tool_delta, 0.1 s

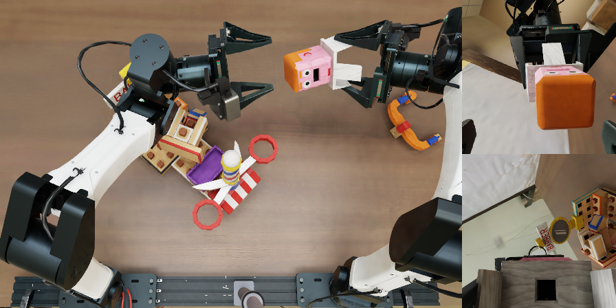R 193 590 350, -87 33 36, 12 86 -50, 81. L 61 572 329, 99 -7 9, 10 88 -46, 89. Camera 896, 1 96 29, 100 -1 0

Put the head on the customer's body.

R487480494506498501484 L499501512500500499501
